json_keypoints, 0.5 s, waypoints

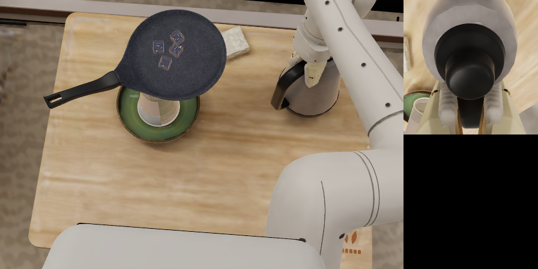R 640 -206 211, -8 8 -99, -79 -62 2, 43. Camera 147 -27 1333, 29 2 -96, 7 -100 0
{"arm": {"points": [649.9, -215.3, 330.3, 664.6, -186.6, 210.5, 614.9, -225.4, 211.7]}}

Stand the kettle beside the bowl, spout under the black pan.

{"arm": {"points": [650.7, -215.7, 336.2, 649.9, -200.1, 216.8, 634.1, -212.4, 217.0]}}
